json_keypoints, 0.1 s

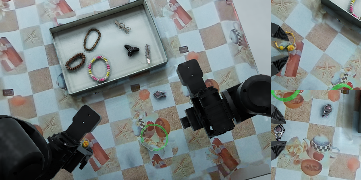R 287 -141 47, 7 1 -100, 15 -99 0, 35. L 292 171 40, 12 -17 -98, -82 -58 0, 30. Camera 196 48 1018, 21 -5 -98, -26 -97 0
{"right": {"points": [278.5, -142.3, 166.5, 282.6, -113.8, 46.8, 290.6, -168.7, 46.8]}, "left": {"points": [277.1, 191.0, 157.7, 271.1, 156.4, 40.2, 312.1, 185.5, 40.3]}}

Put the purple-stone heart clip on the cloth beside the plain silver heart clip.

{"right": {"points": [279.0, -143.6, 172.6, 284.3, -119.6, 52.9, 290.9, -165.3, 52.9]}, "left": {"points": [277.7, 190.9, 157.1, 271.4, 156.1, 39.6, 313.5, 186.0, 39.8]}}
